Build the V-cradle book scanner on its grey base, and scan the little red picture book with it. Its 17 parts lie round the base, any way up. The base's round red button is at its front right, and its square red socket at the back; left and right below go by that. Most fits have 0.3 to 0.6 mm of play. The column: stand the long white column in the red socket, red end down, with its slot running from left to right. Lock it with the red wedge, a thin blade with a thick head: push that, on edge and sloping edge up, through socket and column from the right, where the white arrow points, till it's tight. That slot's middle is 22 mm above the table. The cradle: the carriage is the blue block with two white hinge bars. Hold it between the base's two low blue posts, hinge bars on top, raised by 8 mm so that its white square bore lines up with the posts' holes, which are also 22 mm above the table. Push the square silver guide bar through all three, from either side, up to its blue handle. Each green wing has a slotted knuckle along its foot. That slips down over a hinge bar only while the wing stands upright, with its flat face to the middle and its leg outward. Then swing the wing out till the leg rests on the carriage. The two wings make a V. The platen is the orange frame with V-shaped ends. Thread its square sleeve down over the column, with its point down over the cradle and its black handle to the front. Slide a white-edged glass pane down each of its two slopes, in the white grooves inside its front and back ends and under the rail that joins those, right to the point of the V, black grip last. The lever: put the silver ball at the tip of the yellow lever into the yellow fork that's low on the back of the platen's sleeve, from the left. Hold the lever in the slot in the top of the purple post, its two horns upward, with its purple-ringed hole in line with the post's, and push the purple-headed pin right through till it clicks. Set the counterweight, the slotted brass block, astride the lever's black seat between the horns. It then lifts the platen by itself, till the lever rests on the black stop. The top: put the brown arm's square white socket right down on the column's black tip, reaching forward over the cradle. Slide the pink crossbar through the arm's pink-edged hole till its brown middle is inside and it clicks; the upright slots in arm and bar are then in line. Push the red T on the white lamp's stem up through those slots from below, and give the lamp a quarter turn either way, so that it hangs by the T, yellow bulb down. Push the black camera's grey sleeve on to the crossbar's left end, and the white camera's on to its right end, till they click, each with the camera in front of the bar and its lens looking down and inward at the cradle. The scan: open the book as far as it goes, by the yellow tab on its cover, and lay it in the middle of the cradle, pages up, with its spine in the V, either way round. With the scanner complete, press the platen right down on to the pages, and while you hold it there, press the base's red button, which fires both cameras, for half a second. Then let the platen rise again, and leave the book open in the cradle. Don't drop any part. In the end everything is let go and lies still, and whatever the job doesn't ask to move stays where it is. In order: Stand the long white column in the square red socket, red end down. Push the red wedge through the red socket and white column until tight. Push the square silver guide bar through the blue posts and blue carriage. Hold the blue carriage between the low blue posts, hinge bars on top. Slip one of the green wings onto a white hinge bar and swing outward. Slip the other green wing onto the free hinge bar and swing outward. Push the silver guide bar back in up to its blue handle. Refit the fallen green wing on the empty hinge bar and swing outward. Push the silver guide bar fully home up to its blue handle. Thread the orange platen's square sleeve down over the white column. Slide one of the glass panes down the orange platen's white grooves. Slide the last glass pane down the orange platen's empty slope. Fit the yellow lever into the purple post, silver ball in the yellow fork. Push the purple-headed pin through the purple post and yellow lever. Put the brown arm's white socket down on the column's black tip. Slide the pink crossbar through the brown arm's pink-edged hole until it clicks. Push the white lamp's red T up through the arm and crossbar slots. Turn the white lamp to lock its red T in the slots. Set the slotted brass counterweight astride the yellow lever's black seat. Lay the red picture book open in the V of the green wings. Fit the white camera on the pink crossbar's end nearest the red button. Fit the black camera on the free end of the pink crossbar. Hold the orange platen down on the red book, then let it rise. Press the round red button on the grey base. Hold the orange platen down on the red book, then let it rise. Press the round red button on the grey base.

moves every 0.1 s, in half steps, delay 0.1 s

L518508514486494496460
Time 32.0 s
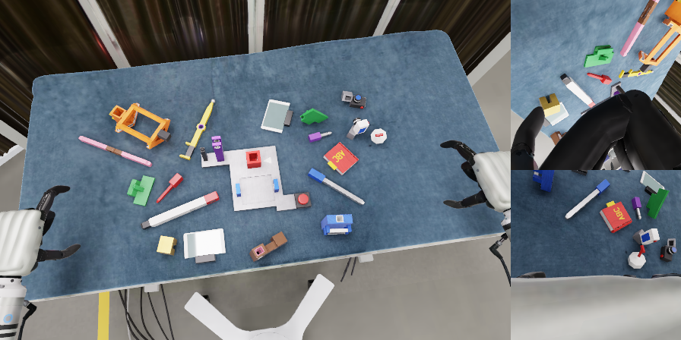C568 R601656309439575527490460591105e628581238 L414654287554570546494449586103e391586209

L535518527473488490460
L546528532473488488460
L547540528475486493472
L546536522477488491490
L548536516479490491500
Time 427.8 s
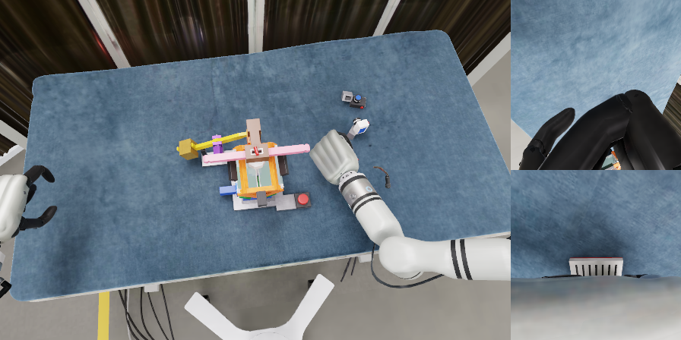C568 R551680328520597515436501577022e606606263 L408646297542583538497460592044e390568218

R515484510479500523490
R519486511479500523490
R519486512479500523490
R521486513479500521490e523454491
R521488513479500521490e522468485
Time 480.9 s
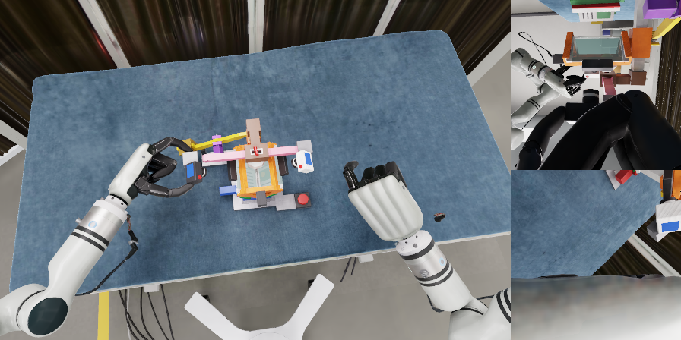C568 R553639306484567573426443536035e613603258 L472642308599503510490497599061e395587231

R558504522477512521500
R569502527475516521500
R565502525475514521500
R563502524475512521500e526450483
R559502524475512519500e524448485
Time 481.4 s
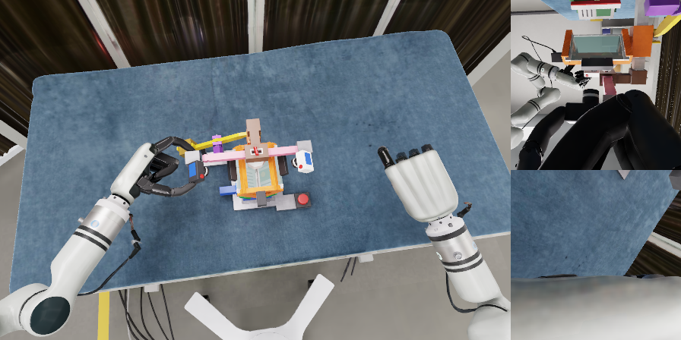C568 R567641312476577559443440556035e618595257 L473642308599503510490497599061e395588231

R557502524473512519500
R551502523473512521500
R530498514487506510500
R524500513487506508500
R526504514480506516500
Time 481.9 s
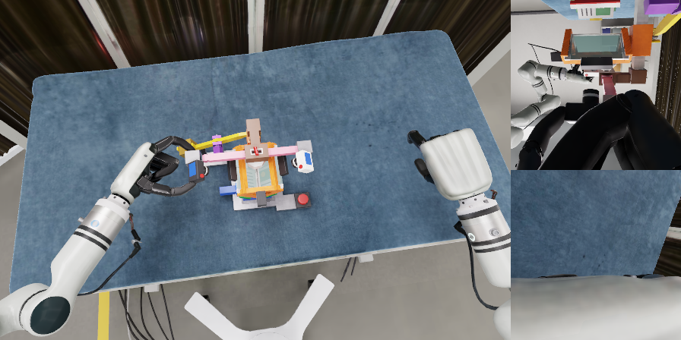C568 R579642316467583544459445572035e621583255 L473642308599503510490497599061e395588231

R524500513484506512500
R519502512487506510500
R517504512484506512500
R517502510487504510500
R511500507491502507500
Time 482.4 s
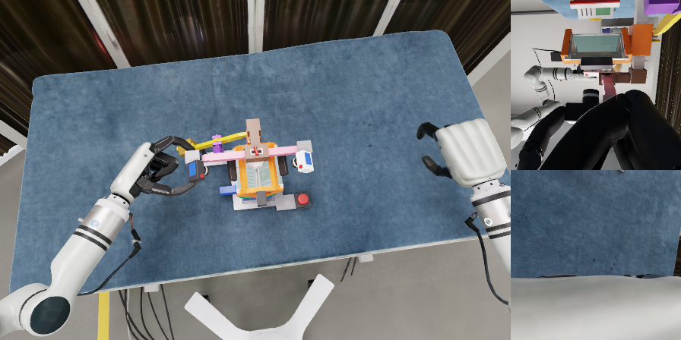C568 R584643319457584533470452583035e621575256 L473642308599503510490497599061e395588231

R509504507487504508500
R509508507484506514500
R507508507484506514500
R505506505489504507500
hold
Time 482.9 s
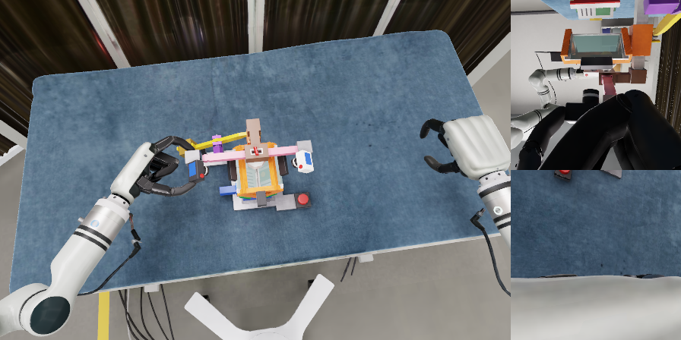C568 R587646320450583525479460589035e621570256 L473642308599503510490497599061e395588231

hold
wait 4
L500502498
L502504496498500502490
L508502497
L512500500
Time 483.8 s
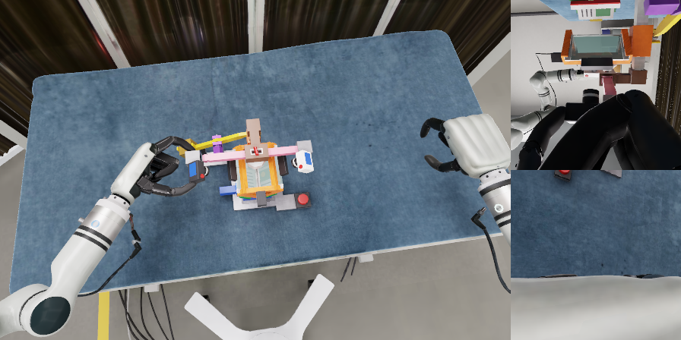C568 R587645321450583524479461590035e621569256 L473642308599503510490497599061e395588231

L512500502
L512500502
L512500500
L514500500
L516500500
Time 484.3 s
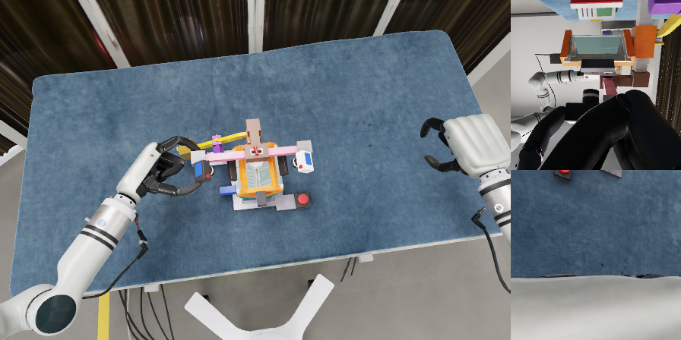C568 R587645321450583524479461590035e621569256 L476642308599504510490497599061e396588233

L514500502
L512500502
L510500501
L512500500
L500500500
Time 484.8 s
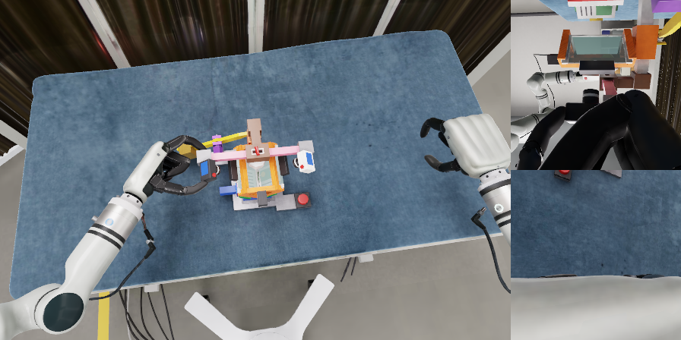C568 R587645321450583524479461590035e621569256 L478642309599504510490497599061e397590234

L500500500
hold
hold
hold
L498504498
L495504495500500502490
